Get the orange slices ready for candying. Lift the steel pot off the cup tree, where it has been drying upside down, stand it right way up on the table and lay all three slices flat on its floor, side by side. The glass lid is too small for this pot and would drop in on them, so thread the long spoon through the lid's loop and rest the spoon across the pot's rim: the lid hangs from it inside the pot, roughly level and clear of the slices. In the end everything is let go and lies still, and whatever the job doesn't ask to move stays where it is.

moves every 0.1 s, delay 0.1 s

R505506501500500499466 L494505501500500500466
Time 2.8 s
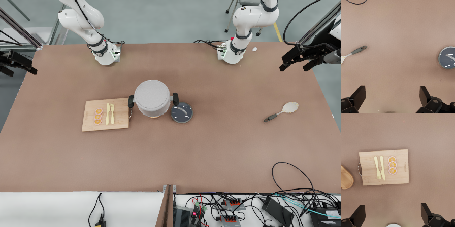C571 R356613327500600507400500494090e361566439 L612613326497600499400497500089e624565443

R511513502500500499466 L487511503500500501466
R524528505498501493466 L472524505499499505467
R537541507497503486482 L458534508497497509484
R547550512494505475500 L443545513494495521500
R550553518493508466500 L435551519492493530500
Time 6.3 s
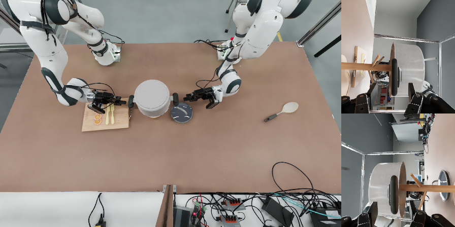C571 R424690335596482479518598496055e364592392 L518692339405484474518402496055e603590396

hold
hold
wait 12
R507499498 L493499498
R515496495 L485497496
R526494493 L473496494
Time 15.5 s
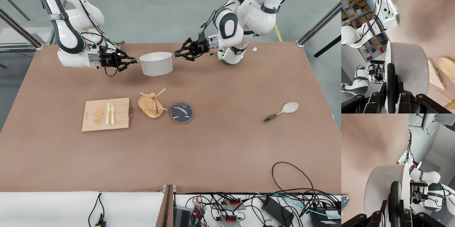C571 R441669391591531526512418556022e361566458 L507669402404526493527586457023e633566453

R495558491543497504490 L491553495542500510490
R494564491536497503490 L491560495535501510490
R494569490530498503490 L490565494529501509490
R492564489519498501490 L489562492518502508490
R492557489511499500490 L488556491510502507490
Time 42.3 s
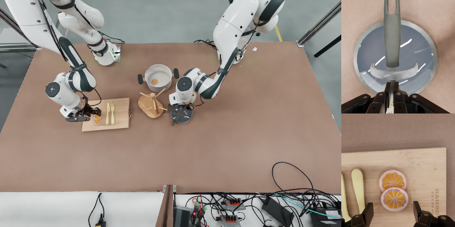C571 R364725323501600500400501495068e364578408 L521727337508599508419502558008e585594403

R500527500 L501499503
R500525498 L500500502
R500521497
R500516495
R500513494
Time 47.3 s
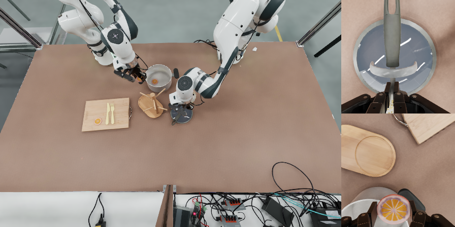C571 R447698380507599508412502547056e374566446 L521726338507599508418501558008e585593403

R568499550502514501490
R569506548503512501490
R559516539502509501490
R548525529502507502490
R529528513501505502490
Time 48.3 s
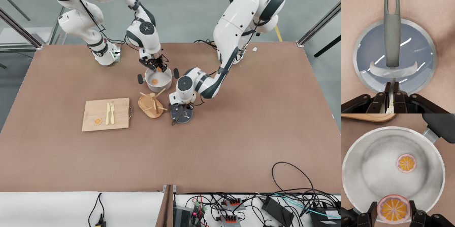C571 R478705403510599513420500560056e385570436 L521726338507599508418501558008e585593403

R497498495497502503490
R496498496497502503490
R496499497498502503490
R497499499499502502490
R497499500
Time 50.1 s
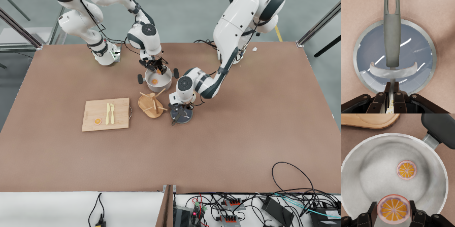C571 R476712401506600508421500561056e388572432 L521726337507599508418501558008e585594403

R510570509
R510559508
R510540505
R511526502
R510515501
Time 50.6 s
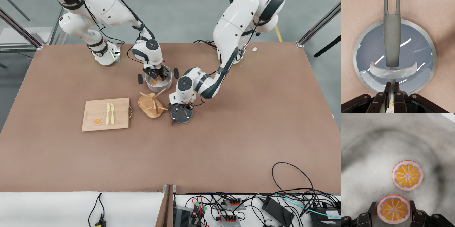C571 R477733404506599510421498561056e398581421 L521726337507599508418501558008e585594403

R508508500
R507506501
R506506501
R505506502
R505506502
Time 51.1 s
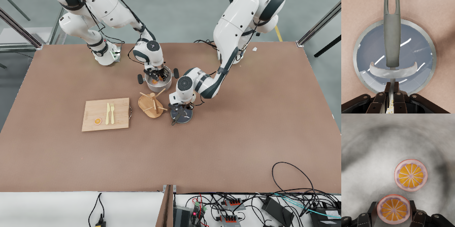C571 R478734404506599510421499561056e400582420 L521726337507599508418501558008e585594403

R504507502
R502506502
R501504501
R501502500
hold
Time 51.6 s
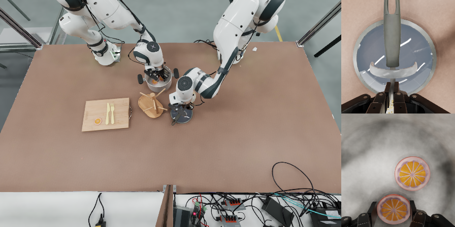C571 R479736405507599510421500562056e401583419 L521726337507599508418501558008e585594403

R501498498
R500498499
hold
hold
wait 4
R499498500499500500514
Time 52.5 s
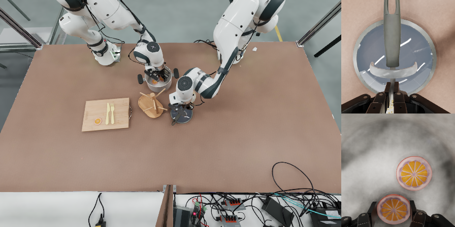C571 R480736404508599510421500562056e401583419 L521726337507599508418501558008e585594403

R500497500500500500513
R500497500500500500513
R500497500500500500508
R498492498
R496487497
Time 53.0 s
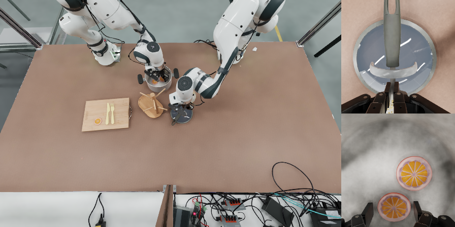C571 R480736404508599510421500562069e400583419 L521726337507599508418501558008e585594403

R492472494
R488457491
R486433491
R485415491
R477410489
R470414486499497500500
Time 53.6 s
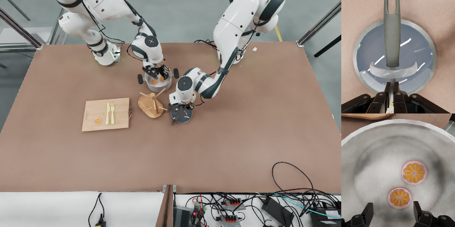C571 R479720399508599510422500563069e392576425 L521726337507599508418501558008e585594403

R454433477499495500500
R441452468499493500500
R429475459499490500500
R422490453499487499500
R421498451499485499500
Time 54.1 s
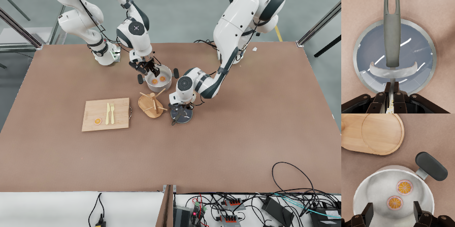C571 R462698386506600507418501558069e378567441 L521726337507599508418501558008e585594403

R421500452499484499500
R424499453499483499500
R426497453498482499500
R426496452497482499500
R425496450497481500500
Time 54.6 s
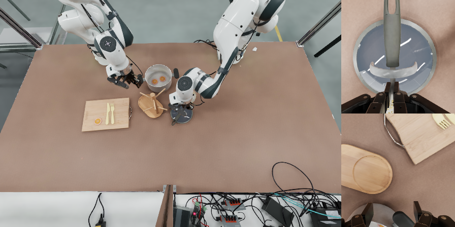C571 R433699365504600506409501542069e372566442 L521726337507599508418501558008e585594403

R424497449497481500500
R425497448497481500500
R428498446497481500500
R430499444497481500500
R432505441498481501500
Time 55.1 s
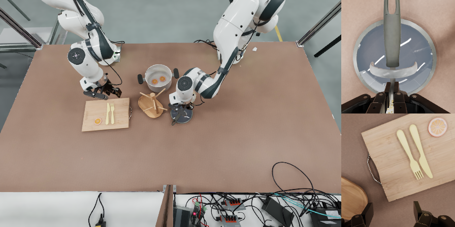C571 R402698346502600503402501522069e368566438 L521726337507599508418501558008e585594403

R433510439498481501500
R434522438499482501500
R435531437499483500500
R444547443500487500500
R452559450500489500500
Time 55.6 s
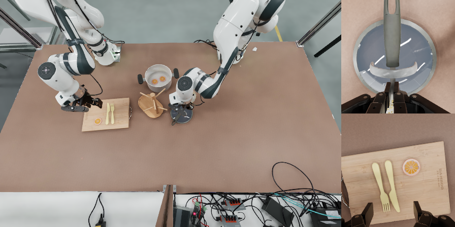C571 R375700326500600500400500503069e365569426 L521726337507599508418501558008e585594403

R470564463500492500500
R484563474500494500500
R495549483500495500500
R500534489500496500500
R501517491499496499500
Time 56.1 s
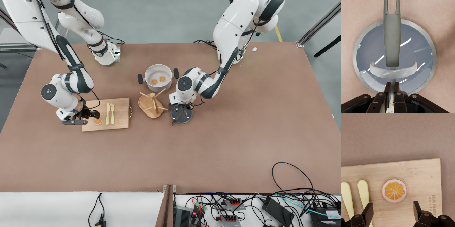C571 R364721317499600501400499498069e363578408 L521726337507599508418501558008e585594403

R501506492499497499500
R501501493499497499500
R501500494499497499500
R501501495499497499500
R501502496500497499500
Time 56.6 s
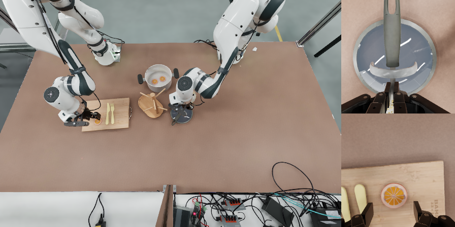C571 R364724316499600500400499498069e363580405 L521726337507599508418501558008e585594403

R501502497
R501503497
R501503498
R501503499
R501502499
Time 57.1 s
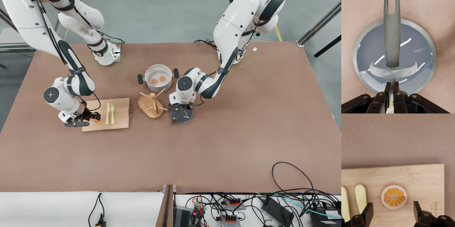C571 R364724315499600500400499495069e363580405 L521726337507599508418501558008e585594403

hold
hold
hold
hold
hold
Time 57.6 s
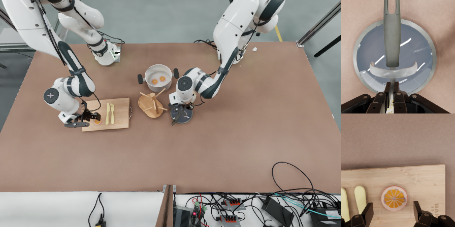C571 R365724315500600500400500495069e363581404 L521726337507599508418501558008e585594403

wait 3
R500508501
R500516501
R500522501
R500527500
R500523500
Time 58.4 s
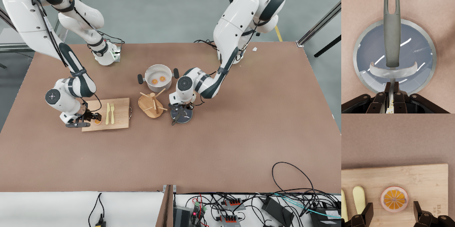C571 R365727315500600501400500495069e363582403 L521726337507599508418501558008e585594403

R500517499
R501511498
R501507497
R501505496
R500506497
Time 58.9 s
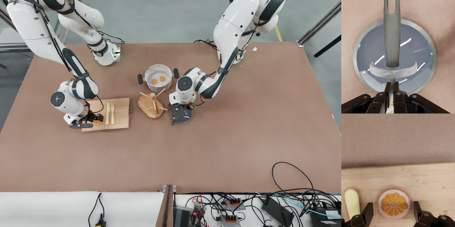C571 R365733316500600501400500495069e363584399 L521726337507599508418501558008e585594403

R500505497
R500504497
R500503497
R500503497
R500502498
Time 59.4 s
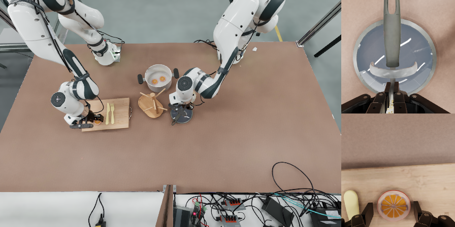C571 R365734316500600501400500495069e363585399 L521726337507599508418501558008e585594403

R500502498
R500502499
hold
hold
hold
hold
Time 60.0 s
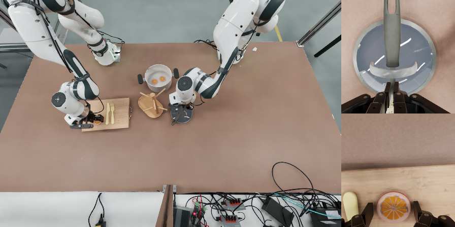C571 R365734315500600500400500495069e363585398 L521726337507599508418501558008e585594403

hold
R500497500500500500460
R500496500500500500460
R500496500500500500460
R500500500500500500460
R500500500500500500460
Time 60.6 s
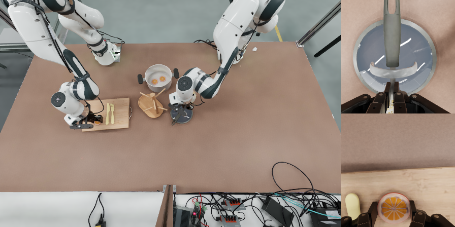C571 R365734314500600499400500495055e363585398 L521726337507599508418501558008e585594403

R500500500500500500460
hold
R499497501
R498494503
R498481503
R498467503
R502444506501499500490
R506423512
R518412522501498500490
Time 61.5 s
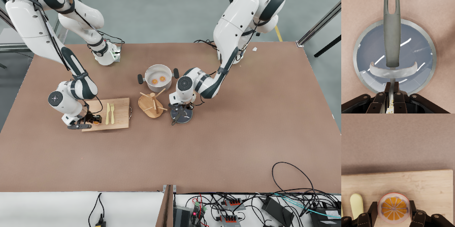C571 R365728313500600499400500495055e363583402 L521726337507599508418501558008e585594403

R530409532500497500490
R546424547499495500490
R557441559499495500490
R564463567499496500490
R567479570499496501490
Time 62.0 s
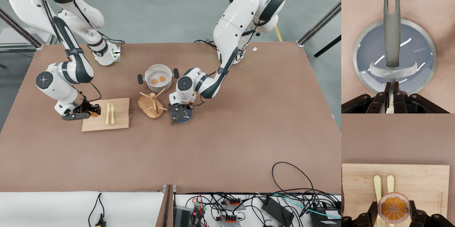C571 R380701319502600497401502487055e365571421 L521726337507599508418501558008e585594403

R566489570499497501490
R565494567498497501490
R564495564497497500490
R563495562497497500490
R562494560496497500490
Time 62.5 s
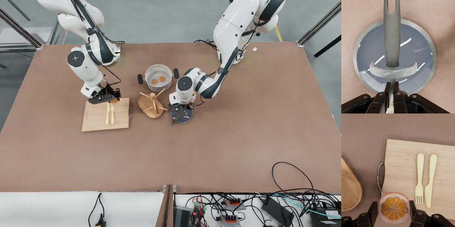C571 R409698341503600497403502477055e369567435 L521726337507599508418501558008e585594403

R561493559496497501490
R561493558496497501490
R561493557496497500490
R560494556495497500490
R559495555495497501490
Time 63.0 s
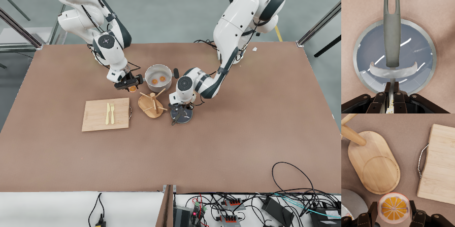C571 R437698361505600494405503469055e373566442 L521726337507599508418501558008e585594403

R559495554495497501490
R559496551495497502490
R560500546495498502490
R562505543496498502490
R553516534
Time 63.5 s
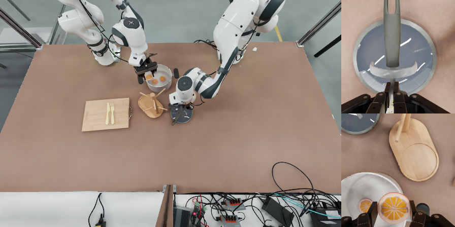C571 R462697382506599490407502462055e377566445 L521726337507599508418501558008e585594403

R544526526
R527529513
R515528504
R506519498
R502510496498502501490
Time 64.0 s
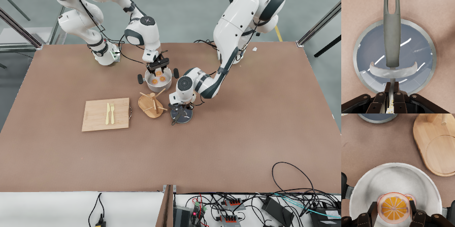C571 R476704392505599491408501460055e383569437 L521726337507599508418501558008e585594403

R500503495497502501490
R499500495496502501490
R498499496496503501490
R498500496497503501490
R498500498498502501490
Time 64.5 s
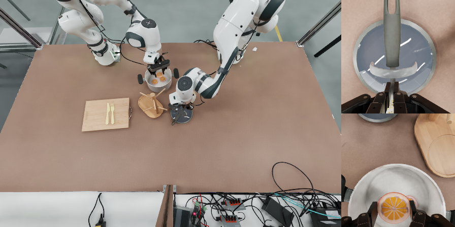C571 R476706391505599491408501461055e385570434 L521726337507599508418501558008e585594403

R498500499
hold
hold
hold
hold
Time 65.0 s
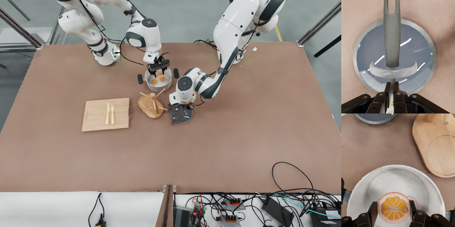C571 R476706391505599489407500462055e385570434 L521726337507599508418501558008e585594403

R499509498
R499518497
R501537496
R504554495501500499490
R506567496
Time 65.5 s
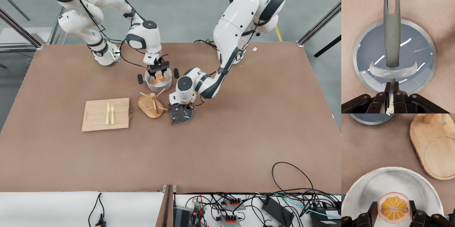C571 R475710389503599487407498462055e387572431 L521726337507599508418501558008e585594403

R508574496503501499490
R509564497503501499490
R511552496
R512534497
R511521497
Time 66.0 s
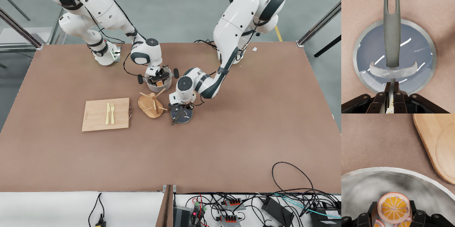C571 R475733387503599488407498463055e397581418 L521726337507599508418501558008e585594403

R509509498
R507502499
R505500500
R504501501
R503501501
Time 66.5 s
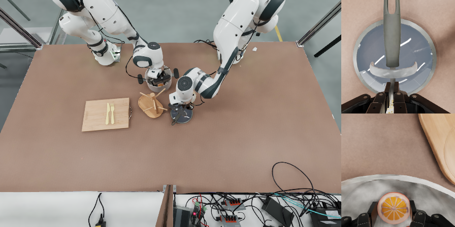C571 R477736387503599488407499463055e400585416 L521726337507599508418501558008e585594403

R503501501
R502501501
R502502501
hold
hold
hold
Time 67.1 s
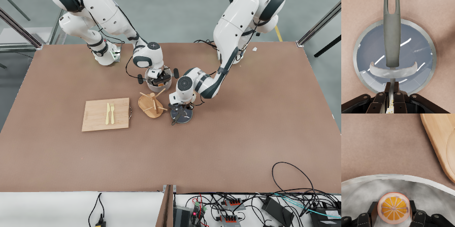C571 R477736387504599488407500463055e400585415 L521726337507599508418501558008e585594403

hold
R500500499500500500514 L499495499
R499500499500500500513 L498491497
R499500499500500500513 L497485496
R499500499500500500508 L497482497
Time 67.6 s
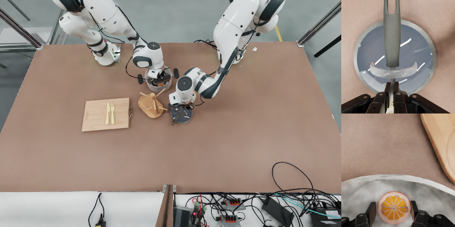C571 R477737387504599488407500463064e400585415 L520726337508599508418501558008e585593404

R498494502 L498476498
R497488505 L499471500
R495470510 L499459500
R492452515 L499446500
R488424516 L500431503
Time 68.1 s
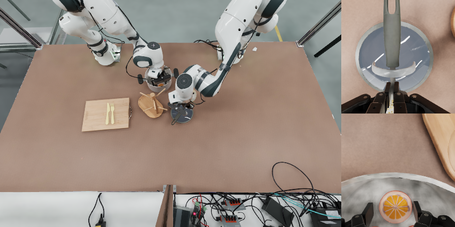C571 R479735388505599489407501463068e399584417 L520718336509599509418502558008e587591406

R481404514 L501423507499500502491
R465399505498499503500 L505427519499500503491
R452405498498498504500 L510436530499500503491
R429426483499498505500 L519453549499499503491
R414446472501498505500 L527468564499499503491
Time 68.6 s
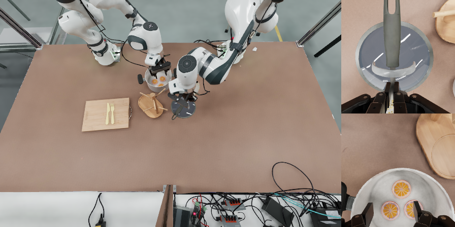C571 R477706389507599490407503464068e386571432 L522694339508599507419503558008e594581414

R404464462503499505500 L530482575499498503491
R400476456505499504500 L530490580498497503491
R401481456506499503500 L516494578497496504491
R405482458507498502500 L503495575496496504491
R410482462507498502500 L481495569496496504491
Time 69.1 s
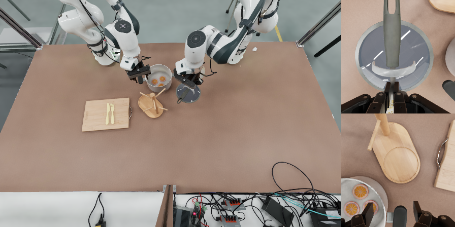C571 R445693370501600493406499465068e373566447 L530688364508599507419502559008e605570430

R416480466506498501500 L463494564496496504491
R431482475505498500500 L446495554496496505491
R445482482504498499500 L435495546496496505491
R464484491503497498500 L429496538497496505491
R477486498502497498500 L423497530498496504491
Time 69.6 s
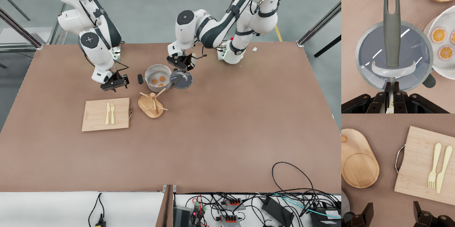C571 R416690353498600498406498466068e368565448 L517687387506600504418503558008e606568438

R488488505502497498500 L418500524498496503491
R495490510502497499500 L415503521498496502491
R497490511502497499500 L421507517498497501491
R498490511502497499500 L427509515498497500491
R498490511502497499500 L442510510
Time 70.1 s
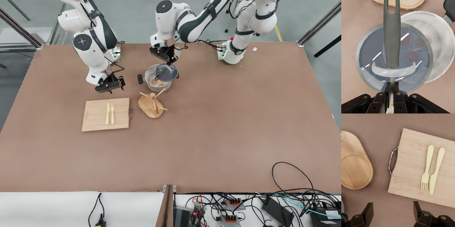C571 R412689351499600498406498466068e367565448 L492687401502600503417500556008e595572434

R498490511502497499500 L454510505
R499491510502498498500 L468509500
R500493508 L479508496
R499497505 L486504494
R499501503 L489500494498498501491
